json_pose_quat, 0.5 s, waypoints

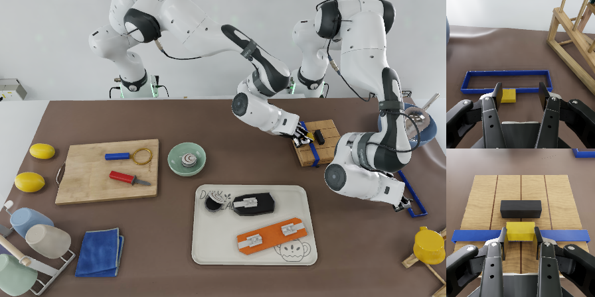R 411 294 66, -10 78 -62, 99 13 -1, 34. L 645 559 65, -10 85 -52, 99 11 0, 56. Camera 1044 -44 891, -58 3 -81, 3 100 1
{"right": {"position": [0.411, 0.294, 0.066], "rotation": [0.329, -0.595, -0.675, -0.286], "gripper": 0.034}, "left": {"position": [0.645, 0.559, 0.065], "rotation": [0.367, -0.580, -0.650, -0.326], "gripper": 0.056}}

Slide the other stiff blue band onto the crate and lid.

{"right": {"position": [0.413, 0.297, 0.062], "rotation": [0.338, -0.588, -0.675, -0.291], "gripper": 0.000}, "left": {"position": [0.643, 0.572, 0.074], "rotation": [0.378, -0.573, -0.650, -0.328], "gripper": 0.055}}
